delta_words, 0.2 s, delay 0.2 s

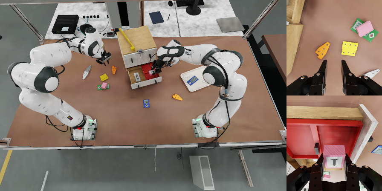R 71 1061 721, -48 86 -16, 31 0 -95, 41. L -344 970 754, 1 100 2, -77 2 -64, 29. Camera 1192, -2 91 41, 100 2 0

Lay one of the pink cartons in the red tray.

R left 2 down 12 near 7 cw 1 close 40 L right 0 tipaway 0 close 1
